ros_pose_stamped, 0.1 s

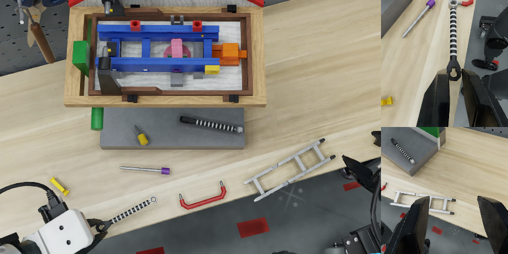R 205 -195 138, 72 32 -61, 40 -91 0, 49. L 200 176 42, 22 -69 -69, -96 -27 -4, 13. Camera 116 59 791, 26 -6 -96, -24 -97 0
right_pose: {position: {x: 0.2048, y: -0.1952, z: 0.1377}, orientation: {x: -0.878, y: -0.184, z: -0.432, w: 0.093}}
right_gripper: {position: 0.0485}
left_pose: {position: {x: 0.2000, y: 0.1757, z: 0.0418}, orientation: {x: 0.726, y: -0.563, z: 0.327, w: 0.223}}
left_gripper: {position: 0.0135}

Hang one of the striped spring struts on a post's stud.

right_pose: {position: {x: 0.2048, y: -0.1951, z: 0.1378}, orientation: {x: -0.878, y: -0.184, z: -0.432, w: 0.093}}
left_pose: {position: {x: 0.2099, y: 0.1721, z: 0.0674}, orientation: {x: 0.674, y: -0.590, z: 0.406, w: 0.179}}
left_gripper: {position: 0.0000}
